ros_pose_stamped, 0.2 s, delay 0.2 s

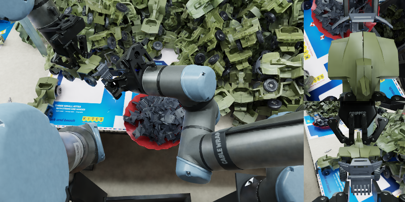R 257 168 237, 34 81 -48, 92 -39 -1, 37. L 300 268 219, -13 -32 -94, -92 40 -1, 18. Camera -118 -10 731, 53 7 -85, 12 -99 -1
right_pose: {position: {x: 0.2571, y: 0.1676, z: 0.2374}, orientation: {x: -0.718, y: -0.473, z: -0.425, w: 0.285}}
right_gripper: {position: 0.0372}
left_pose: {position: {x: 0.2997, y: 0.2675, z: 0.2186}, orientation: {x: 0.541, y: -0.823, z: 0.098, w: 0.143}}
left_gripper: {position: 0.0185}

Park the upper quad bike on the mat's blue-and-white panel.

right_pose: {position: {x: 0.2596, y: 0.1742, z: 0.2356}, orientation: {x: -0.717, y: -0.473, z: -0.426, w: 0.285}}
right_gripper: {position: 0.0004}
left_pose: {position: {x: 0.2995, y: 0.2675, z: 0.2186}, orientation: {x: 0.541, y: -0.823, z: 0.098, w: 0.143}}
left_gripper: {position: 0.0005}
